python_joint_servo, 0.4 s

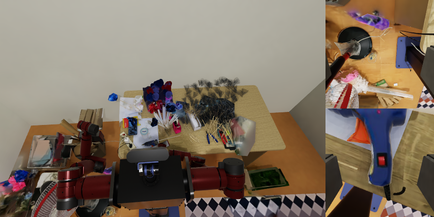R joints 130 -112 16 72 16 -92 -123, 341 -30 70, 32 12 -94, 36 -93 0, 63. L joints -114 -90 106 -116 -11 139 -22, 377 426 173, 0 -2 -100, -2 -100 2, 78. Camera -184 -43 1391, 57 -4 -82, -7 -100 -1
right.servo_j([2.274, -1.961, 0.280, 1.250, 0.285, -1.601, -2.149])
right.gripper.move(0.063)
left.servo_j([-1.996, -1.576, 1.851, -2.026, -0.197, 2.429, -0.387])
left.gripper.move(0.078)

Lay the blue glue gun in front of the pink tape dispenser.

right.servo_j([2.247, -1.943, 0.250, 1.194, 0.273, -1.514, -2.147])
right.gripper.move(0.048)
